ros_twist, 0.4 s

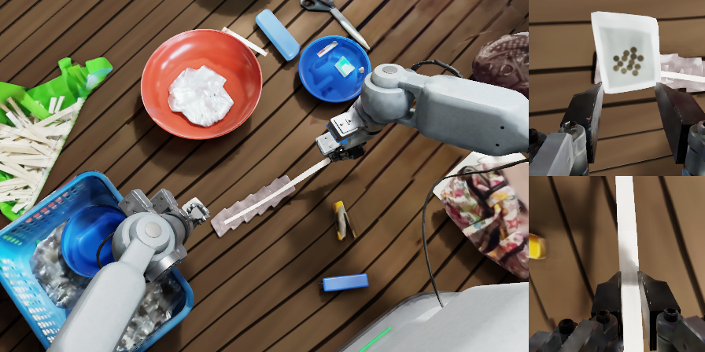R 384 -234 93, 3 25 -97, 99 -14 0, 12. L 439 89 149, 13 -31 -94, 5 -95 32, 35. Camera 216 79 1224, 19 -14 -97, -60 -80 0

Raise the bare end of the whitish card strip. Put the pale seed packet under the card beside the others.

right_twist: {linear: {x: 0.000, y: 0.000, z: 0.000}, angular: {x: 0.00, y: 0.00, z: 0.00}}
right_gripper: {position: 0.005}
left_twist: {linear: {x: -0.058, y: -0.093, z: -0.039}, angular: {x: -0.16, y: 0.00, z: -0.09}}
left_gripper: {position: 0.028}
